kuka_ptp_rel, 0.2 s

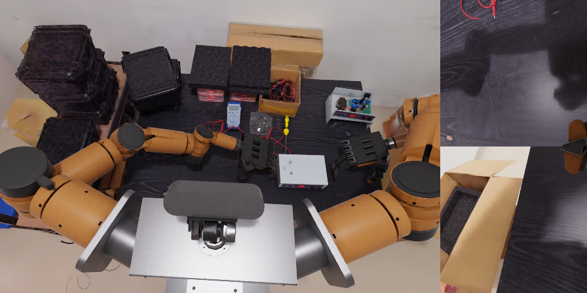R joints -27 38 75 40 -107 -112 25, 271 -598 84, -40 -35 -85, -47 -72 51, 109, tips -94 -60 160, -147 -174 146, -123 -195 143, -37 -90 44, -19 -109 36. L joints 15 104 28 -38 -33 -17 -57, 267 -127 75, -14 32 -94, 52 -78 -35, 109, tips -95 61 159, -146 174 146, -121 195 144, -37 91 42, -18 109 35. Camera -141 -19 1194, 42 3 -91, 5 -100 -1

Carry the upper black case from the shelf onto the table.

R: PTP_REL {A1 1.64, A2 -0.29, A3 -0.77, A4 0.88, A5 -0.74, A6 -0.07, A7 -0.05}
R: GRIP(108.6)
L: PTP_REL {A1 -0.90, A2 -1.12, A3 -1.35, A4 -2.79, A5 0.84, A6 1.66, A7 -0.11}
L: GRIP(107.8)
